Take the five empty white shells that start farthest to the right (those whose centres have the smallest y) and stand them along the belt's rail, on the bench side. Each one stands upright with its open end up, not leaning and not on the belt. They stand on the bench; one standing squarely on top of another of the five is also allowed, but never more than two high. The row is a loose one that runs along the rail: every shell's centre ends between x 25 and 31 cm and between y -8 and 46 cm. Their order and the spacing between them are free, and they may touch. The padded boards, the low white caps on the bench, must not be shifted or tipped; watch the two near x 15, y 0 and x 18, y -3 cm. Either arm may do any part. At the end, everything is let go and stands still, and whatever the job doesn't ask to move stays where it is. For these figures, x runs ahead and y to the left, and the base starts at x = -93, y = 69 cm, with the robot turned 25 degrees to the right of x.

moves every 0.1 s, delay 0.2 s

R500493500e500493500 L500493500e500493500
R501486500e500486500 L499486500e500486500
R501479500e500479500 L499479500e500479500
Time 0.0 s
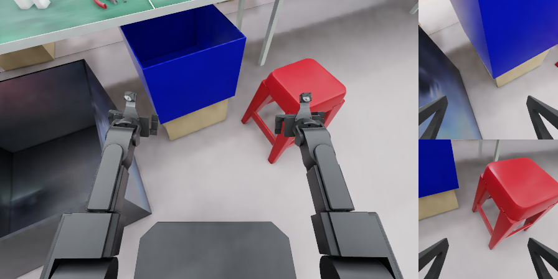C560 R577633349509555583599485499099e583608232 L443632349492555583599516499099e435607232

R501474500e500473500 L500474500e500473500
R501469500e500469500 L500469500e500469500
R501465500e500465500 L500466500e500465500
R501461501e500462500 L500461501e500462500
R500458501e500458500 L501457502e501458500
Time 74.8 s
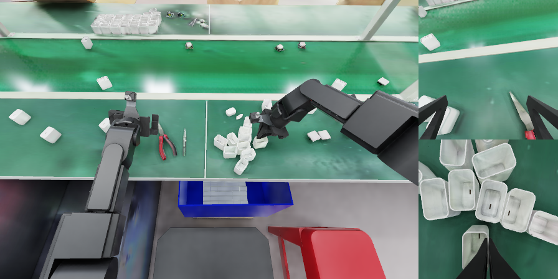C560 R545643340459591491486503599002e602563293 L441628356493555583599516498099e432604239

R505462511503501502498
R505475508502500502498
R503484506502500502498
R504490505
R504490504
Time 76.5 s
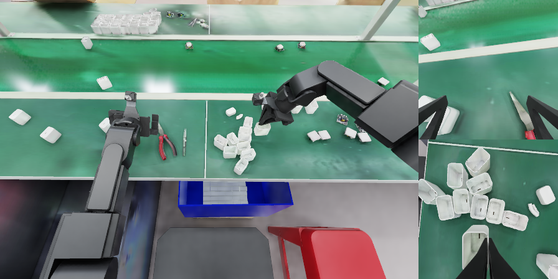C560 R545627347457590499497500600002e606560292 L441628356493555583599516498099e432604239

R504509519497529500498
R499504523499529501498
R493503524500529502498
R484504521499527503498
R482504521499527503499
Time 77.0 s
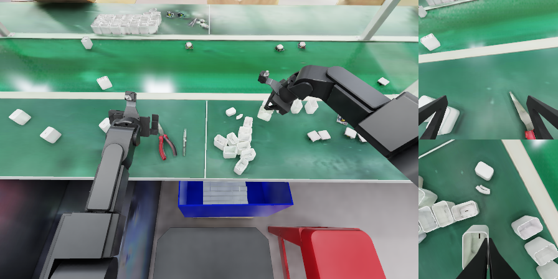C560 R552628363466591524554498584002e606566288 L441628356493555583599516498099e432604239

R485503523499528503499
R488507522499528502499
R490513522499528501499
R491525515498529501499
R492532510498530501499e456519505
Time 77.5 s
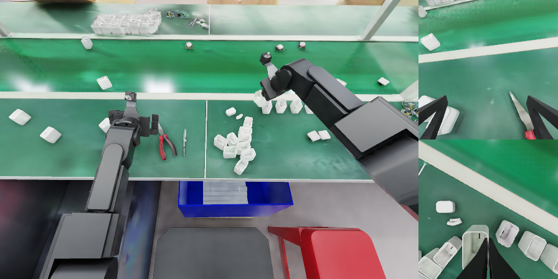C560 R551627378482590540590499543001e596573289 L441628356493555583599516498099e432604239

R490537501497524501499
R488543493496519502499
R493539490496510500499
R495532490495502500499
R496520492497500499499
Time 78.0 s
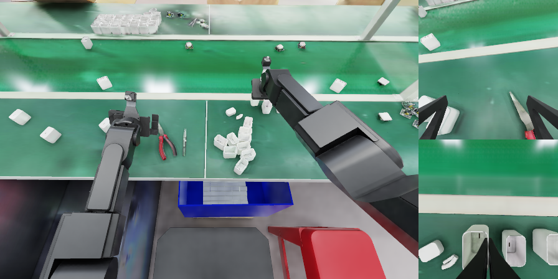C560 R551637384499589546600501500001e580579292 L441628356493555583599516498099e432604239

R494512493
R489506495
R488506495
R488506495
R488506495
R491506496
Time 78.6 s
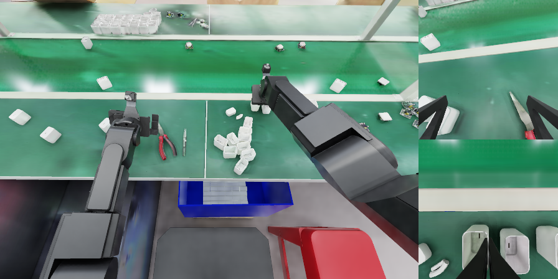C560 R552643383500590544600500498001e578579292 L441628356493555583599516498099e432604239

R497505497
R501503498
R501501499
hold
hold
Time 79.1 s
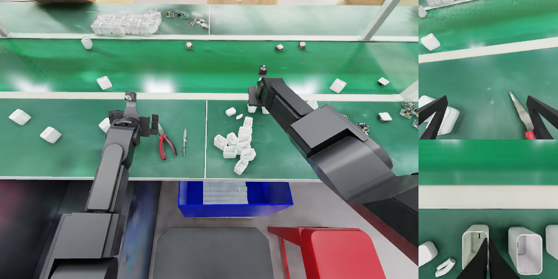C560 R550644382500590543600501499001e577580292 L441628356493555583599516498099e432604239

R500501499499500500514
R500500499499500500512
R500500500500500500509
R499498501
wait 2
R499487500
R499476500
R504456499
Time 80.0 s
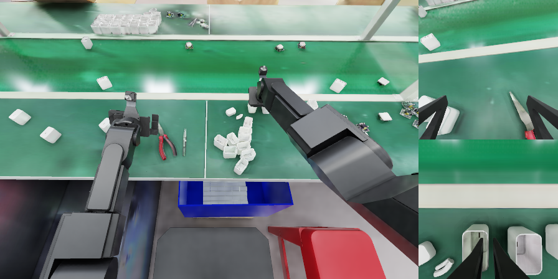C560 R550644381500591540600500498012e578580291 L441628356493555583599516498099e432604239

R514445496503500500500
R526453487504500499500
R528467479504499499500
R523482477503499499500
R520487483
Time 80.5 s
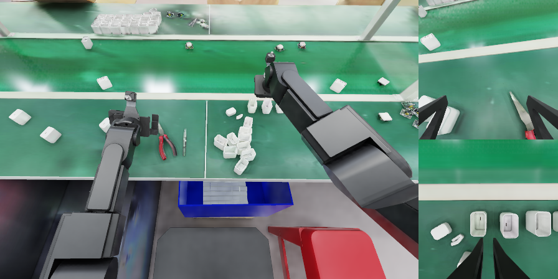C560 R553626375499591541600501500012e586581287 L441628356493555583599516498099e432604239

R513487495
R509489501
R508494501
R509495501
R509495501
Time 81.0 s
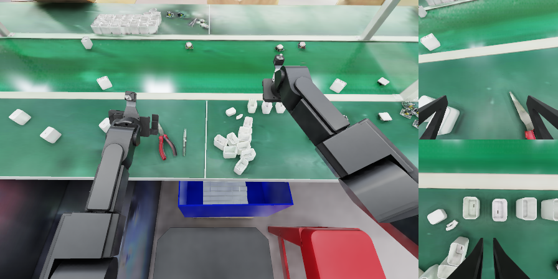C560 R555624370499591542600501500012e592583281 L441628356493555583599516498099e432604239

R509496501
R508497501
R505498501
R502498501
hold
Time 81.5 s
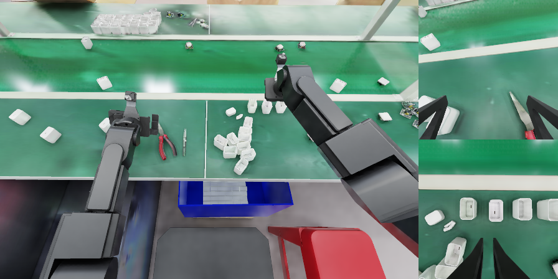C560 R557623370500591542600501500012e593582281 L441628356493555583599516498099e432604239

hold
hold
hold
hold
hold
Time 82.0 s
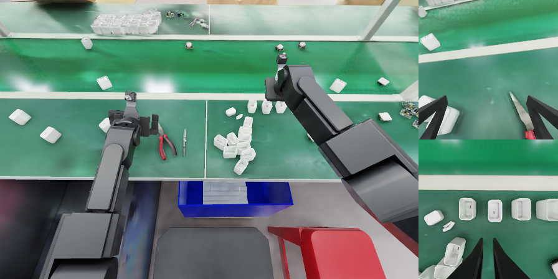C560 R558623370500591542600501499012e593582281 L441628356493555583599516498099e432604239

hold
hold
hold
hold
hold
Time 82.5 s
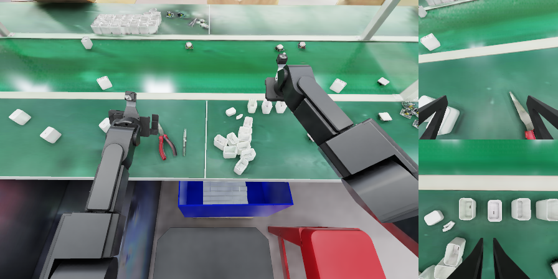C560 R558623370500591542600501499012e593582281 L441628356493555583599516498099e432604239

hold
hold
hold
hold
hold
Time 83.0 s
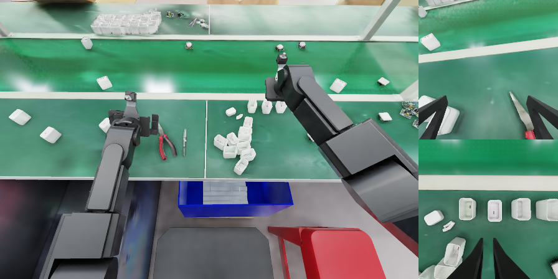C560 R558623370500591542600501499012e593582281 L441628356493555583599516498099e432604239

done
